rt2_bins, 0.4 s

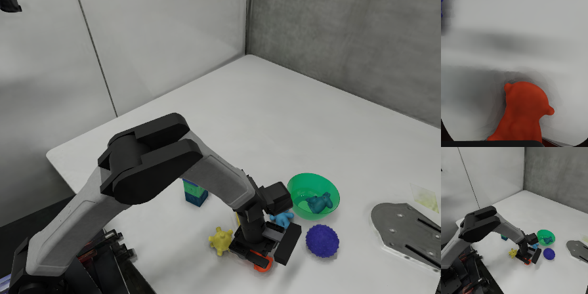R 395 -180 24, 10 -24 -97, -98 -17 -6, 57. Camera 93 -361 718, 53 50 -69, 68 -73 0

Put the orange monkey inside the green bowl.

0 128 128 128 128 126 128 200
